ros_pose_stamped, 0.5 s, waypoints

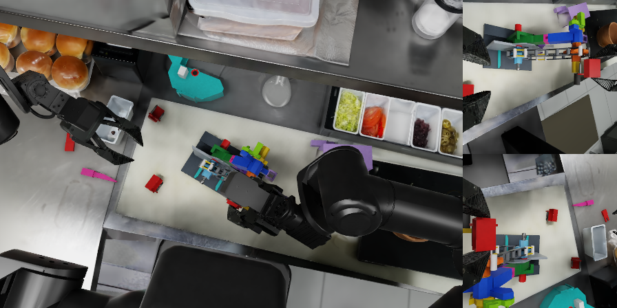R 258 1 276, 18 46 -87, 96 -28 5, 44. L 307 252 282, -15 -62 -77, -96 28 -5, 36. Camera 153 -9 1110, 23 6 -97, 23 -97 0
right_pose: {position: {x: 0.2585, y: 0.0012, z: 0.2760}, orientation: {x: -0.769, y: -0.587, z: -0.217, w: 0.135}}
right_gripper: {position: 0.0437}
left_pose: {position: {x: 0.3069, y: 0.2520, z: 0.2816}, orientation: {x: 0.558, y: -0.757, z: 0.221, w: 0.259}}
left_gripper: {position: 0.0361}

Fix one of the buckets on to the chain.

right_pose: {position: {x: 0.2631, y: -0.0006, z: 0.2761}, orientation: {x: -0.768, y: -0.585, z: -0.223, w: 0.135}}
right_gripper: {position: 0.0300}
left_pose: {position: {x: 0.3069, y: 0.2521, z: 0.2815}, orientation: {x: 0.558, y: -0.757, z: 0.220, w: 0.259}}
left_gripper: {position: 0.0362}
